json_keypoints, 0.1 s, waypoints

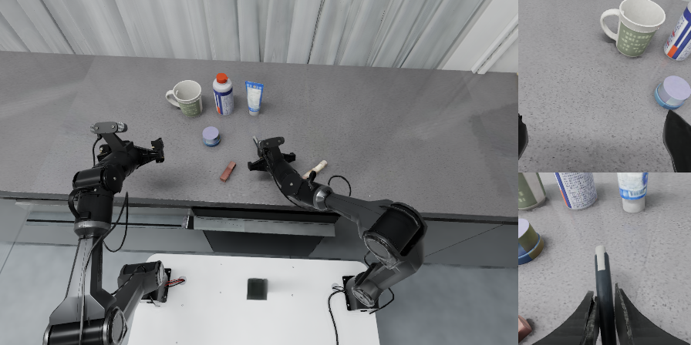R 374 -3 60, 79 40 -47, 37 -92 -15, 10. L 293 316 183, 80 4 -60, 10 -99 6, 95. Camera -109 8 795, 48 0 -88, 3 -100 2
{"right": {"points": [279.1, -50.3, 116.3, 368.0, 11.3, 62.3, 379.3, -16.3, 57.7]}, "left": {"points": [197.0, 310.8, 255.4, 298.4, 258.8, 186.6, 286.9, 373.2, 179.6]}}

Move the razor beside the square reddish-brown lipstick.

{"right": {"points": [260.3, -33.2, 117.7, 355.7, 19.9, 66.9, 362.2, 1.3, 63.5]}, "left": {"points": [199.1, 311.5, 254.6, 301.0, 258.7, 187.1, 288.5, 373.4, 177.7]}}
